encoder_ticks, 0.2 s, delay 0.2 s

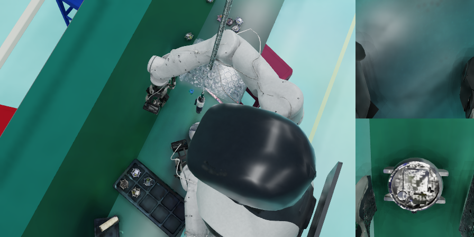R joints -16 -52 -19 -59 -56 -45 7, 437 -224 11, -1 38 -93, 100 4 0, 62. L joints 84 -76 -27 -101 85 15 -63, 193 -36 11, 25 -28 -93, -74 -67 0, 63. Camera 176 90 1372, 10 -21 -97, -91 -43 0
1867,1460,1833,1372,1411,1530,2126,62,3009,1188,1738,894,3010,2214,1327,63

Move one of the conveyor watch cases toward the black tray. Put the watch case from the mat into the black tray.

1867,1460,1833,1372,1412,1530,2127,62,3001,1184,1735,802,3035,2241,1227,62
